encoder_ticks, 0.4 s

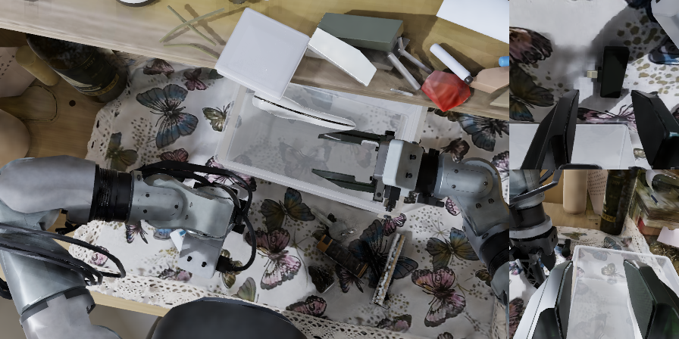R joints -82 -62 103 18 84 -46 58, 285 -44 152, 1 99 -16, 99 1 10, 36. L joints -86 56 -94 -27 33 -9 -66, 211 68 17, 16 -4 -99, 14 99 -2, 40. Camera 148 12 832, 15 3 -99, 22 -98 0
1112,1344,3216,2256,3004,1529,2709,36,1072,2685,975,1740,2423,1943,1299,40

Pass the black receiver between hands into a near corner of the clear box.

1112,1344,3216,2256,3004,1529,2709,37,1074,2674,968,1752,2431,1939,1301,0
